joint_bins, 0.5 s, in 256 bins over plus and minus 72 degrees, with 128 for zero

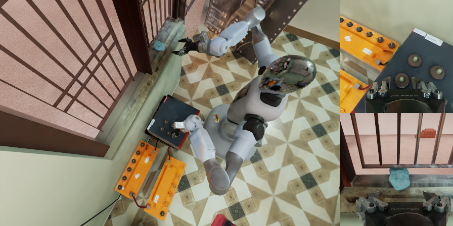R joints 53 47 -59 112 138 -16 78, 616 -110 972, 89 0 -46, 0 -100 0, 95. L joints 109 17 -66 -127 -147 -1 -68, 428 365 647, 43 25 -87, 50 -87 -1, 48. Camera 323 569 1846, 13 -28 -95, -90 -44 0

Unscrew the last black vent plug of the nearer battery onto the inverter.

128 128 128 128 128 128 128 236 114 71 123 127 154 178 118 118
